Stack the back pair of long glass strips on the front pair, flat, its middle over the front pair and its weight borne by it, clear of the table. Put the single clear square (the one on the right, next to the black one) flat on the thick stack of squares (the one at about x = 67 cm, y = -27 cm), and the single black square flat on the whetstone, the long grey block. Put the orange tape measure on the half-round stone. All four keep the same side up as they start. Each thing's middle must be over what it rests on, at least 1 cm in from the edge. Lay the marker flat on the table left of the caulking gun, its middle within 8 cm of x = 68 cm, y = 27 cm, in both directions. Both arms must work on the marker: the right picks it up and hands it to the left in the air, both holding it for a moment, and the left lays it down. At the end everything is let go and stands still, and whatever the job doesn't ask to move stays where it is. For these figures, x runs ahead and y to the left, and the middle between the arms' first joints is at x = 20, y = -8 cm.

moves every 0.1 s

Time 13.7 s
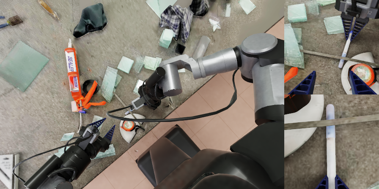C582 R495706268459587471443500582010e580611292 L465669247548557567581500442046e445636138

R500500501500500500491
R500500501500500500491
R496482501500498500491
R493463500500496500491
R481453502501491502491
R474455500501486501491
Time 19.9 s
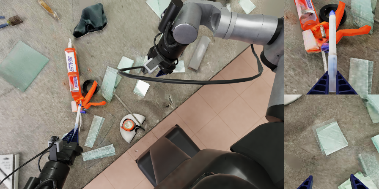C582 R510674301466589470433500575050e590594295 L423682240509557582599500490010e448632126

R523504520502509498500 L463506487499487501490
R515503512501505498500 L477504491500492500490
R514503512500506498506 L476505491500492500490
R518503516501509498506e511501495 L469506489500489500490
R522504519501511497500e514499493 L463506487500487500490
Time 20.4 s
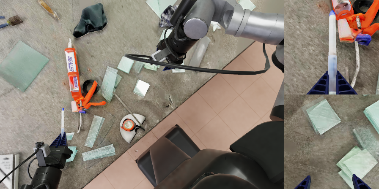C582 R518675309465591477445500583055e596592293 L408684235493557582600500508010e450632125

R514503510500506498500 L477504491500492500490
R514502511501507498500 L477505491499493501490
R517502515501510498500 L470507489499490500490
R521503517501511497500 L463507487500488500490
R513503510500507498500 L477504492500492501490
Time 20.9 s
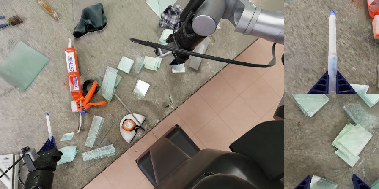C582 R526676316465592484458500591055e600589291 L394686230480557579597500524010e451633126

R513503511501507498500 L480512493500492501490
R516503515501511498500 L476519492500490500490
R520503517501512497500e507500496 L474523489499489500490
R522504519501514496505e506501496 L481525493500487500491
R524505520500517495505 L488529495500485500490
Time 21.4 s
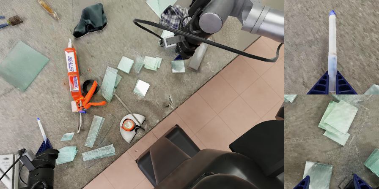C582 R534678324467594493478500598058e603588290 L384697226464557574590500543010e454638131

R525505521500518495505 L496525498500491499491
R524504521501517495500 L498518499
R523507519500517495500 L497513498
R522508518500517496500 L499512498
R519511516500516496500 L499507499
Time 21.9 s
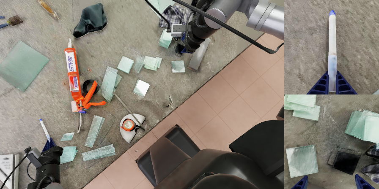C582 R545681335474596503510500599062e603588290 L383705226461557572588499548010e457641134

R517513514499515496500 L499503499
R513515510499514496500 L499500499500500501522
R512516509499513496500 L499500499500500501522
R509517505498511497500 L500500499499500500529
R508517504499510497500 L500499499499500500515
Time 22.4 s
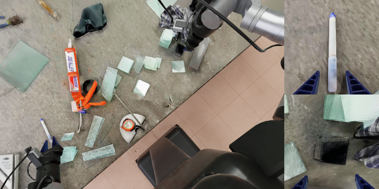C582 R551689340481598507533500594062e600592290 L383705226461557572588500548040e457641134

R505515502499508497500 L503485494500500500512
R502513501499507498500 L505472488500500500506
R502509501499505499500 L503475489
R502507500 L502478491500500501511
R501507500500502499500 L504480491500500500511
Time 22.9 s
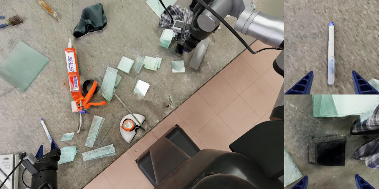C582 R552694341484598508542500591062e598596291 L386694223461557572588499548056e459639129

R501507499 L502481491499500501506
R501505499499501500500 L501486492
R501504500 L501488494
R501504499 L501491494
R500503499 L500492495
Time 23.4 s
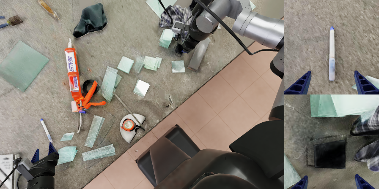C582 R552696341484598508543500590062e597597291 L387687220461557572588499548059e461637125

R501503499 L500494495
R501503499 L500494496
R501503499 L500495496
R501503499 L499495496
R501503499 L500495496
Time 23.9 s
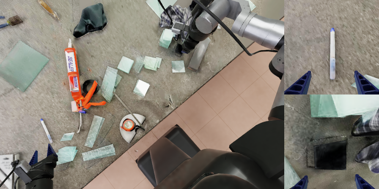C582 R551697341484598508543500590062e597598291 L387684219461557572588500548059e461637123

R502502499 L500497497
R502501499 L499499498
R502501499 L498500498
L499500498
L499501498
L499501498
L499501498
L499501498
L499501498
L499501498
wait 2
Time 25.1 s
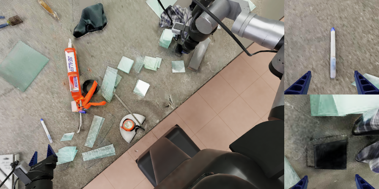C582 R552697340484598507543500590062e597598291 L387684218461558572588500548059e461636123

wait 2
R500503500
R500506500501500501500
R499507499
R499507498501499502500
R498507499
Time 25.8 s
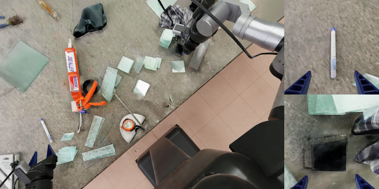C582 R553700340482598509542500591062e598599290 L387684218461558572588500548059e461636123

R499507498
R498507499501500502500
R499505500
R498505499500499502500
R496506500
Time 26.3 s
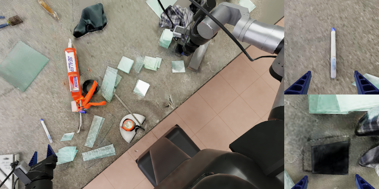C582 R553703340480598509542500591062e598601289 L387684218461558572588500548059e461636123

R498508500501500502500
R498507500
R499505499
R498504500
R499505500
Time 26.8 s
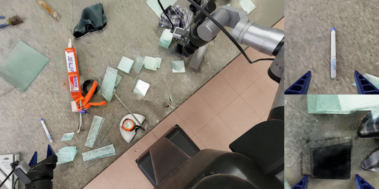C582 R552705340479597510542500591062e598602289 L387684218461558572588500548059e461636123

R499505500
R499505500
R499504500
R500500500
R500500500
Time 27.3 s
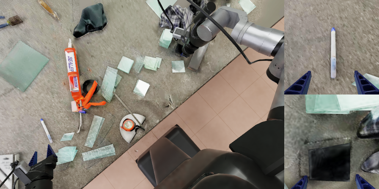C582 R552706340478597510542500591063e598603289 L387684218461558572588500548059e461636123

hold
hold
R500500500500500500460
R500500500500500500460
R499500500500500500460
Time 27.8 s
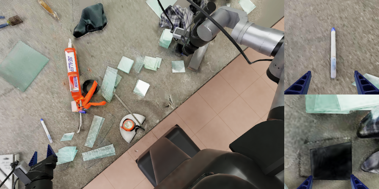C582 R552706340478597510542500591050e598603289 L387684218461558572588500548059e461636123

R499500500500500500460
R500500500500500500460
R500494499
R500487499
R501476497
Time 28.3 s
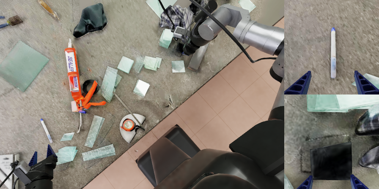C582 R553702340479597510542500591050e599600289 L387684218461558572588500548059e461636123

R503468496
R502479498
R499493499
R498500498
R498500499
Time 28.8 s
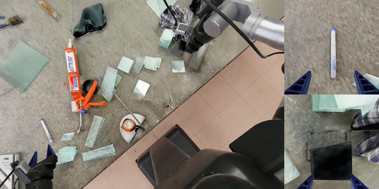C582 R554696339479597510542499591050e603595289 L387684218461558572588500548059e461636123

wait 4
R512495493
R525491487
R526492489
R523497488500501500490
R524498488500502500490
